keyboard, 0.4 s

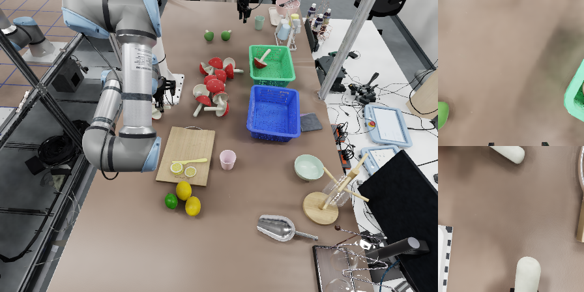R -304 941 908, 0 100 0, 3 0 -100, 20. L 160 774 1546, 0 100 0, 44 0 -90, 52. Camera 1011, 1 82 58, 100 -1 0

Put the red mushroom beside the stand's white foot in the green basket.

R> d8 r21 w4 x20
